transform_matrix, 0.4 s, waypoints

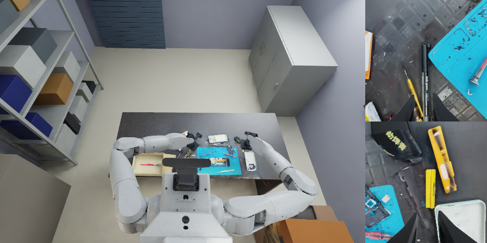R 553 -467 58, 17 -2 -99, -15 -99 -1, 23. L 548 -64 65, 18 -18 -97, -68 -74 1, 20. Camera -118 12 1424, 55 1 -83, 1 -100 0
right matrix: 0.975 -0.151 0.165 0.553 -0.150 -0.988 -0.019 -0.467 0.166 -0.007 -0.986 0.058; gripper: 0.023
left matrix: 0.713 -0.677 0.182 0.548 -0.653 -0.736 -0.182 -0.064 0.258 0.011 -0.966 0.065; gripper: 0.020

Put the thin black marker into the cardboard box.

right matrix: 0.976 -0.150 0.161 0.555 -0.149 -0.989 -0.019 -0.467 0.162 -0.005 -0.987 0.061
left matrix: 0.719 -0.671 0.183 0.549 -0.646 -0.741 -0.180 -0.069 0.257 0.011 -0.966 0.011; gripper: 0.021
